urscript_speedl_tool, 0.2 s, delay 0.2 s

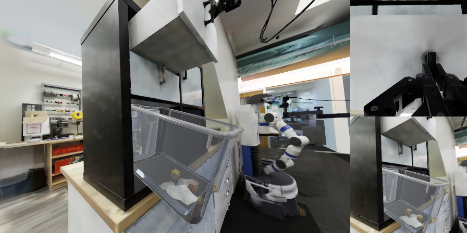R 160 -381 382, -70 48 53, -61 -1 -79, 13. Camera 243, 0 -4 100, 100 6 0

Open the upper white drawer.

speedl(in_tool([0.000, -0.002, -0.001, -0.02, 0.02, 0.02]), a=5)
rq_move(242)
